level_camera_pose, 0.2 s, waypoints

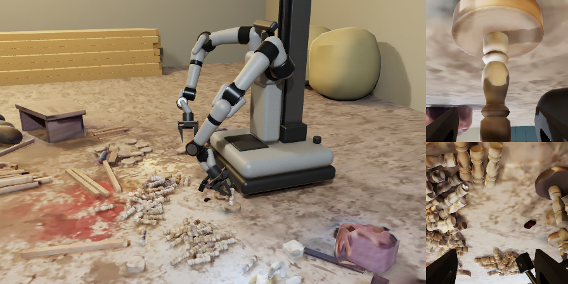R -124 689 1918, 1 89 -46, 100 0 3, 54. L 76 802 1581, 65 74 -18, 27 0 96, 55. Camera 890, 0 34 94, 100 0 0
R469672730501589454600500503054 L519700645565574482527500596055

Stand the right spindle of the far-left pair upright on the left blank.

R469672729501588453600501504055 L519700645565574482526500596055
